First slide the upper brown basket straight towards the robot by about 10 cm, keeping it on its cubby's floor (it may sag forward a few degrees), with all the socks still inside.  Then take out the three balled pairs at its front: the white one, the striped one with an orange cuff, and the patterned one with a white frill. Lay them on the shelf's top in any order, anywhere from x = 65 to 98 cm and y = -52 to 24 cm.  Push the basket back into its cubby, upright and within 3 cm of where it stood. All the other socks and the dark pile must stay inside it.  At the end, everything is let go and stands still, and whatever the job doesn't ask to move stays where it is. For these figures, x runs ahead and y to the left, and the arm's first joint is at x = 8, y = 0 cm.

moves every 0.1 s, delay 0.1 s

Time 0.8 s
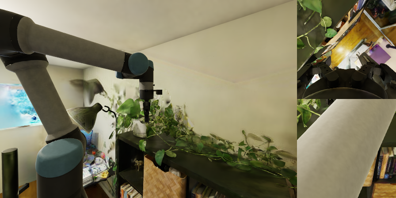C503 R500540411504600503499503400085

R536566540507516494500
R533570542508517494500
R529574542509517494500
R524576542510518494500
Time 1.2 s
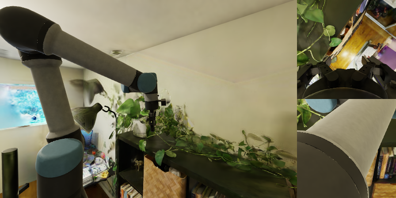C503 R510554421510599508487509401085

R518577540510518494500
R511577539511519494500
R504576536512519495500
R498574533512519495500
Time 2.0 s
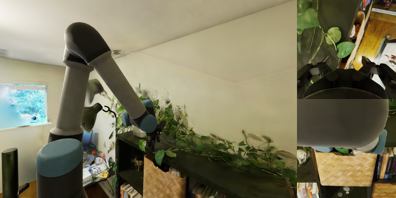C503 R515588438525595521460530414085

R474552515513515498500
R471546511513514499500
R470540509512513500500
R470534506512512500500
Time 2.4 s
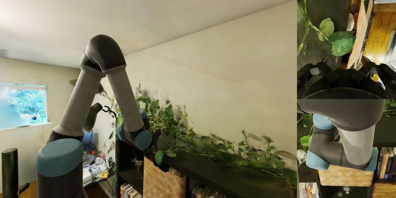C503 R510601442530591528450540423085

R472528504511511500500
R474523502509510501500
R477519501508508501500
R481515500506506501500
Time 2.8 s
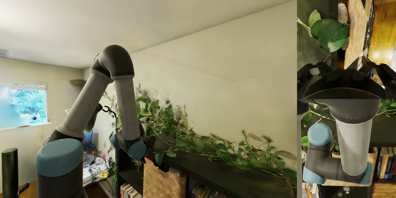C503 R504608444534588534443547433085

R485511499504504501500
R489507499503502501500
R492505499
R495503499
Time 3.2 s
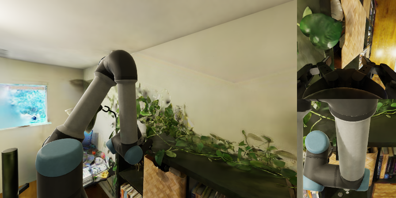C503 R501610444535587536440550437085

R496503499
R497502499
R497502499
R498502499
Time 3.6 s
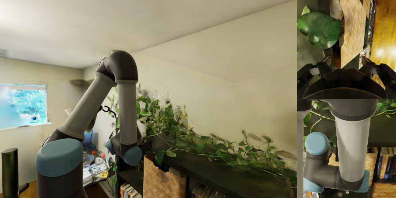C503 R500611444534586537440550438085

hold
hold
hold
hold
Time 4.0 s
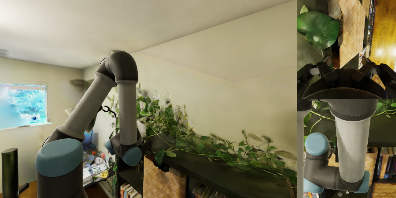C503 R499611444534587536440550438085

hold
R504502504500501500460
R507505508500501500460
R507505508500501500460
R509507510
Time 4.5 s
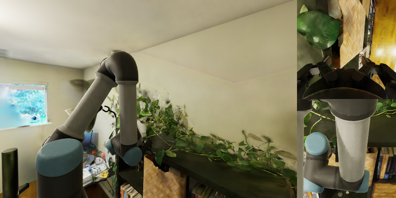C503 R500612444534587536440550438077

R509507511500500499465
R509507510499500499480
R509508510499500499489
R509508510500500500489
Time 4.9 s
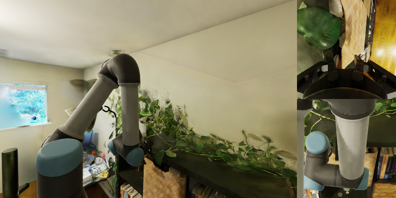C503 R502613447534587536440550438040

R508508509
R507509508
R506509507
R505509506
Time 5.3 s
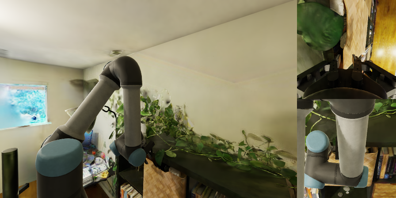C503 R504615449534587536439550438034

R504507505
R503506504
R503506504
R503505504
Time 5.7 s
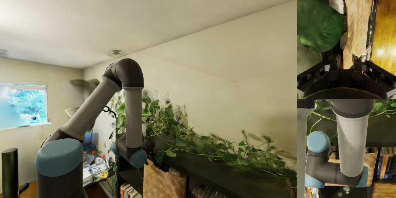C503 R504617450534587536439550438034

R503505504
R503505503
R503504503
R503504503
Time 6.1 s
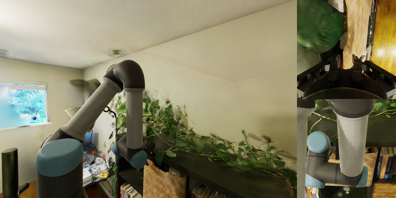C503 R505619450534587536439550438034

R503504503
R502503503
R502503503
R502503503
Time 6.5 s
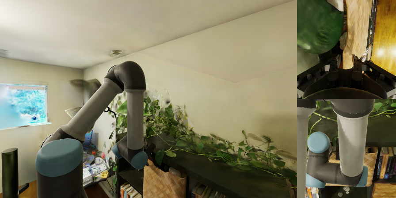C503 R505620451534587536439550438034

R502503502
R502503502
R502501502500500499466
R501499501500500499466
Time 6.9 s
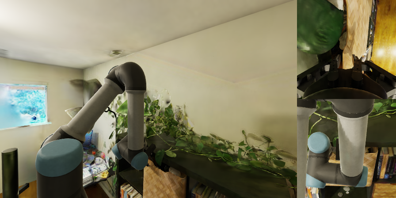C503 R506621451534587536439550438034

R501497501500500499466
R501496500
R500497500500500500482
R500497500500500500482
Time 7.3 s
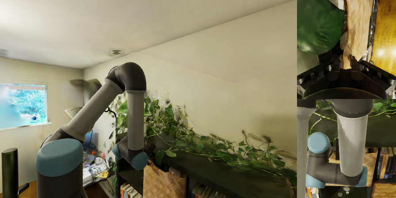C503 R506620451534587536440550438018

R500498500500500500482
R501498500
R501498500
R501497500
R501497500
R501498500
R499498498
R497498496
R493497493499500500490
R491497490
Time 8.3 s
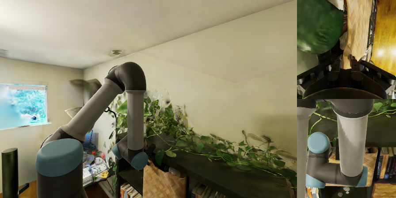C503 R505620451534587536439550438018

R488497487498500502490
R486497485497500503490
R485498484496501503490
R484498483496501504490
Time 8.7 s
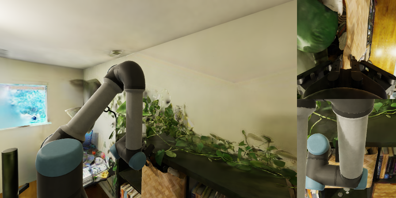C503 R503620448533588535439548437018

R484498482496501504490
R484498482496500504490
R484497481496500504490
R484497481496500504490
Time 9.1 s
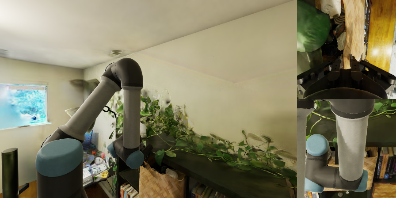C503 R499620444530590531437543436017

R488497486497500503490
R488498487497501503490
R489498487497501502490
R490498489497501502490
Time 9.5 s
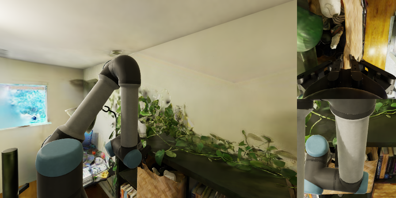C503 R495620440527592529436539434015

R490497488497500502490
R491497489497500502490
R491497489498500502490
R493497491
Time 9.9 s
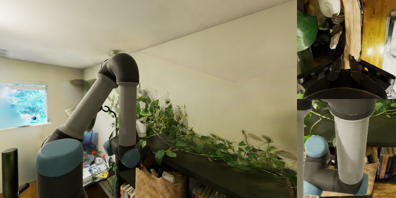C503 R492620437525593526435536434014

R493497492498500501490
R494497492
R494497493498500501490
R495497493
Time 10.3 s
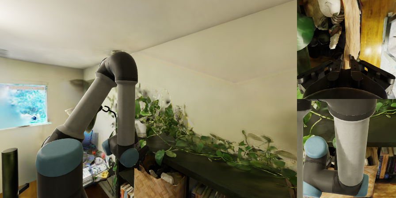C503 R490620435524594525434534433014

R495498494
R496498495499500501490
R497498495
R497497496
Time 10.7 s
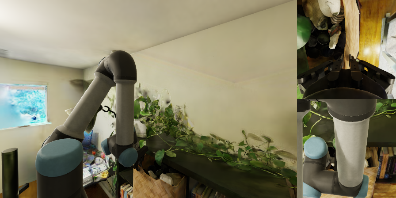C503 R489620434522595523434532432013

R498497496
R498497496
R498497497500501500490
R499497497
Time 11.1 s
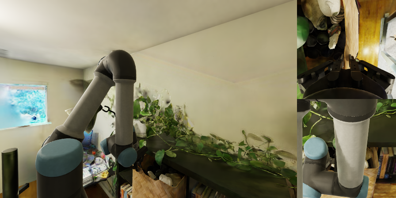C503 R488620433522595523434531432013

R499497497500501500490
R499497497
R500497498
R499497498
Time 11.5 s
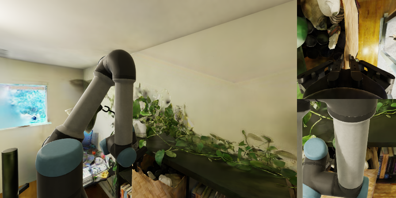C503 R487620432521595522433531432013

R499497498
R499497498
R499497497
R499497497
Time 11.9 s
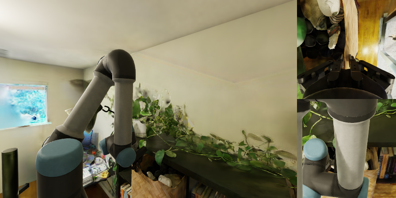C503 R486620431521595522433531432013

R500497498
R501497498
R501497499
R502497500
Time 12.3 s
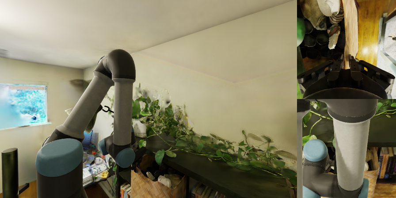C503 R486620431521595522433530433013

R502497500
R502497501
R502497501
R502497501
R502497501
R502497501500500499527
R502497501500500499527
R502497501500500499527
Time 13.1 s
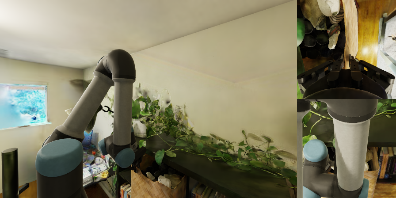C503 R486620430521595522433530433013

R502497501500500499527
R502497501500500500517
R502498501
R502498501
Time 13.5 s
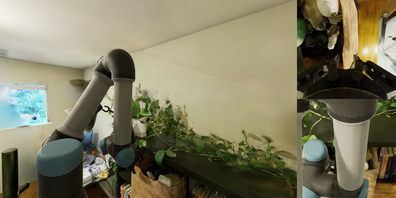C503 R486620430521595522433531432039

R501499500
hold
hold
hold
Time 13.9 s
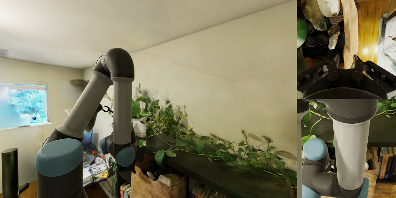C503 R486619431521595522433531432040

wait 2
R499489499
R498477498
R504463496499505503540
R510452495498509505540
R519450494497515509540
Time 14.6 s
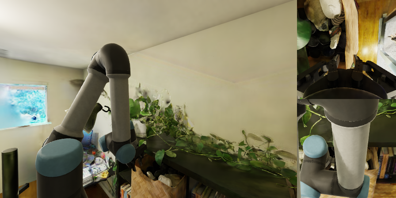C503 R487615430521595522432530433040

R525449494496519511540
R521461496497516509530
R515473497498511507514
R509484498499507504505
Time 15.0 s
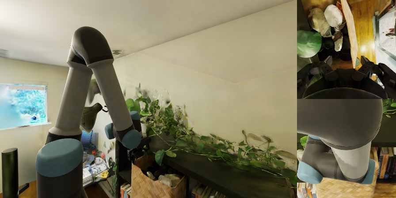C503 R491604429516597517422523442080

R505492499499503502500
R502496500
R501498500
hold
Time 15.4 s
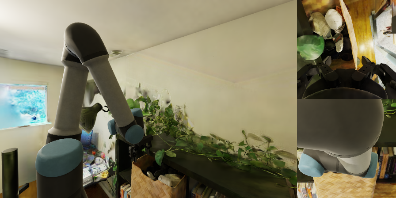C503 R493601429514598515419520445085

hold
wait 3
R505502499500503501500
R518507495498512503500
R536515489495524507500
